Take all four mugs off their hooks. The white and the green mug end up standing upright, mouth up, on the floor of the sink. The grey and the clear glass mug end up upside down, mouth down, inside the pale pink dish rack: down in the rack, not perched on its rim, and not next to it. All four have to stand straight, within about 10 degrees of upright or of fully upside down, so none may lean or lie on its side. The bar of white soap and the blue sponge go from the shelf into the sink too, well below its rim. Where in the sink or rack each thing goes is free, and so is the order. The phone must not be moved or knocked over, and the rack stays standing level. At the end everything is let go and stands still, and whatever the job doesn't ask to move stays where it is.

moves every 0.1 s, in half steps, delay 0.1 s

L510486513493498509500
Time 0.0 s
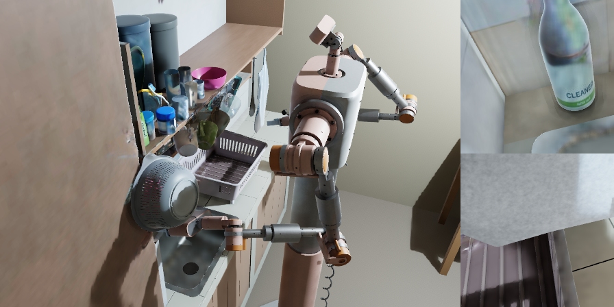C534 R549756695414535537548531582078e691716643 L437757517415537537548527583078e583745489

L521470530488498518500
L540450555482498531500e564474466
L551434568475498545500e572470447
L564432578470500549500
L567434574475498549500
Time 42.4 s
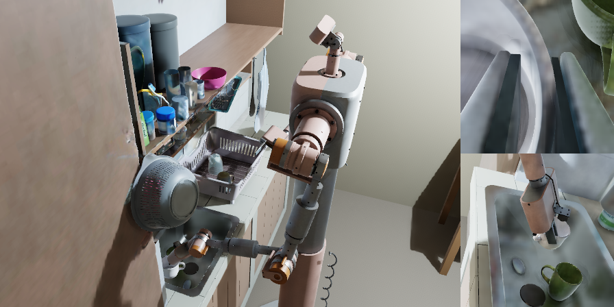C534 R534751606440523424421466552078e650735704 L438836540453583530569514571009e543754476

L465576488511474496492
L486576502504492499492
L494556502
L502540499
L500526500
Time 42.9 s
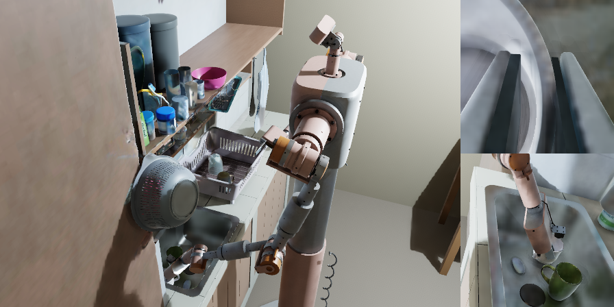C534 R534751606440523424421466552078e650735704 L432853539449581529558507582009e536753486

L500518500
L498508501
hold
hold
hold
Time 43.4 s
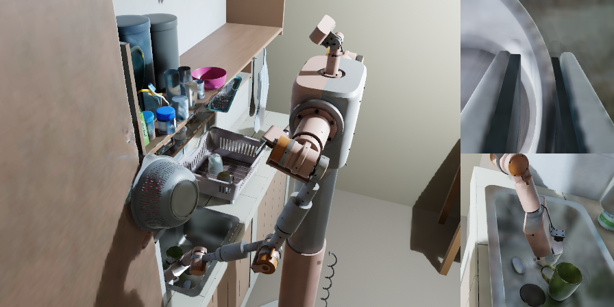C534 R534751606440523424421466552078e650735704 L431855540449581529558507581009e533753486

L502502499500500500518
L502502499500502500518
L502502499500500500508
hold
hold
hold
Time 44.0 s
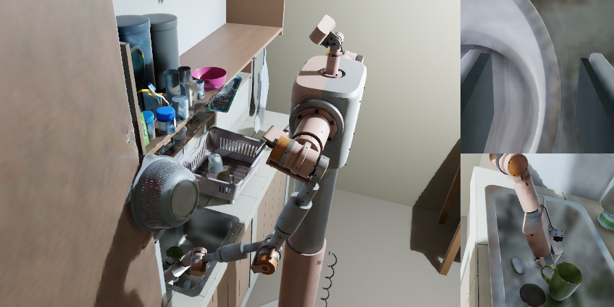C534 R534751606440523424421466552078e651735704 L431856539449581529558507581026e534753485

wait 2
L502478499
L504456499
L507422495
L515402494
L500400504517496515507
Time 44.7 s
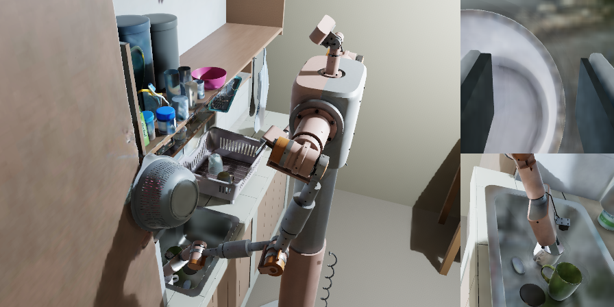C534 R534751606440523424421466552078e651735704 L431844539448580529558508581026e540753484

L484406513534492530507e558502462
L493408509537484537509e570498461
L504406500535478538507
L522406495525474540510
L533404491520468539508
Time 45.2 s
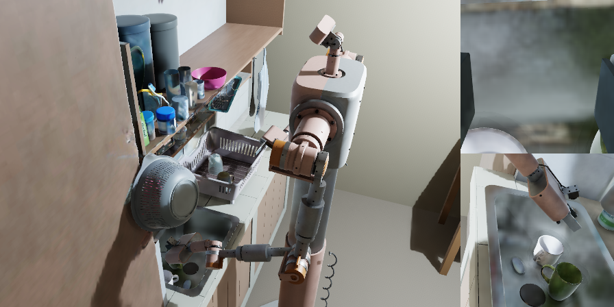C534 R534751606440523424421466552078e651735704 L430818540424552539545500589042e557753478

L542400487515462537509
L549398482510458535507
L553394476508454531513
L552392473505454528511e574460582
L546384471503452525510e558458580
